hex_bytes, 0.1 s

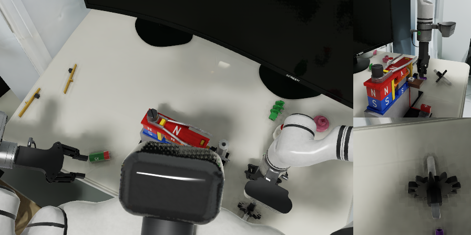R 211 950 259, -2 100 1, -87 -2 49, 25. L -217 810 257, 92 38 -5, -5 -1 -100, 35. Camera 981, 0 91 42, 100 0 0

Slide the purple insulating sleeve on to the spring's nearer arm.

7FF8028208008008009B38008008008008008006CE
